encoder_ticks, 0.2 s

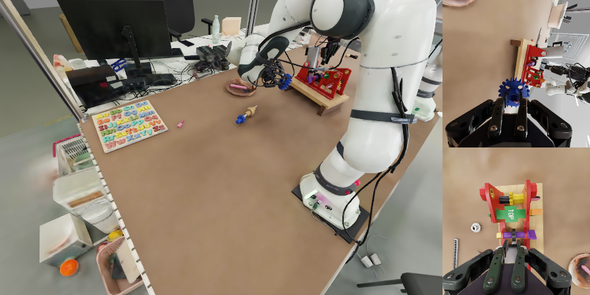R joints 3 21 44 -102 -15 115 -118, 445 -93 220, -7 -2 -100, 14 99 -3, 25. L joints 11 25 -19 -114 -51 102 29, 479 249 189, -38 -81 -45, 9 -52 85, 31. Camera 4 1086 669, 47 -45 -76, -62 -78 7
2086,2281,2553,891,1879,3352,705,25,2170,2331,1836,756,1463,3214,2374,31

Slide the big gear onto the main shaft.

2086,2281,2553,891,1879,3352,705,25,2171,2294,1810,668,1357,3231,2359,0
